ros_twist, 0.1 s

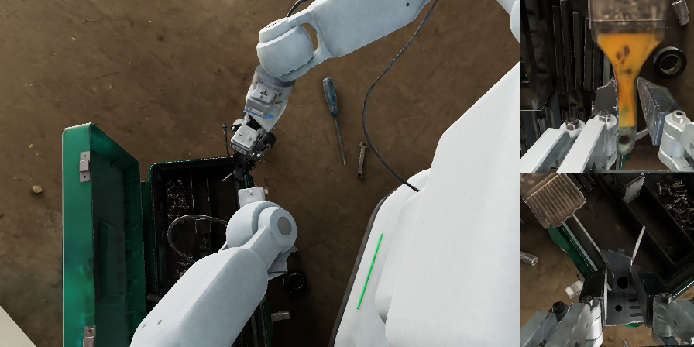R 364 -102 216, 10 54 -83, 99 -7 8, 22. L 261 66 199, 3 4 -100, -86 -52 -4, 18. Camera 218 146 1100, 11 -28 -95, -93 -37 0

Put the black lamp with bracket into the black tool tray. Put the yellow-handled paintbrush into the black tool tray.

right_twist: {linear: {x: 0.020, y: 0.088, z: -0.035}, angular: {x: -0.06, y: -0.06, z: 0.70}}
right_gripper: {position: 0.000}
left_twist: {linear: {x: 0.028, y: 0.115, z: -0.036}, angular: {x: 0.01, y: -0.02, z: -0.08}}
left_gripper: {position: 0.000}
